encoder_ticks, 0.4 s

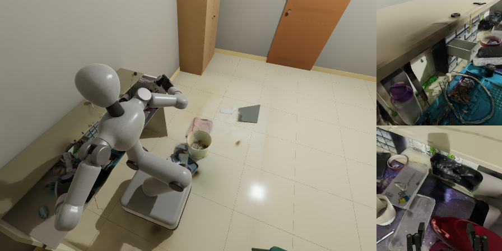R joints -55 43 60 -90 33 8 68, 257 -537 159, 71 38 -59, 48 -88 1, 69. L joints 1 64 39 -102 -37 -2 -14, 385 181 54, 59 -65 -48, -77 -63 -10, 21. Camera -610 515 1236, 24 -61 -75, -93 -36 0
1420,2534,2729,1022,2419,2141,2817,69,2061,2779,2487,883,1631,2023,1887,21

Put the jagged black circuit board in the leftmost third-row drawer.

1420,2534,2729,1022,2419,2141,2817,69,2051,2769,2486,896,1630,2024,1878,21
